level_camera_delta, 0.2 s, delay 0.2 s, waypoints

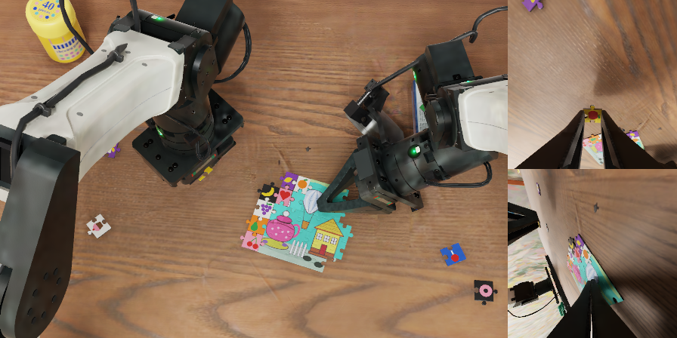R 41 838 323, -81 57 -15, 56 82 7, 0. L -105 809 358, 1 100 1, 72 -1 69, 19. Camera 850, -5 92 40, 100 5 0

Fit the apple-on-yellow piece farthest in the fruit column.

R512526491497500487500 L585504506499444499494
